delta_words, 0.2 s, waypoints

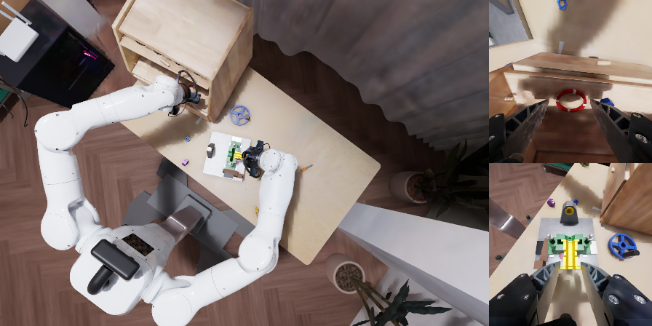R 7 1139 83, -49 87 11, 22 0 97, 35. L -233 1089 349, 12 94 31, -93 0 37, 70. Camera 1280, 0 100 5, 100 0 0

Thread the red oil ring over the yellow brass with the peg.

R left 1 away 1 cw 1 close 35 L right 2 down 9 away 4 tipaway 1 open 1
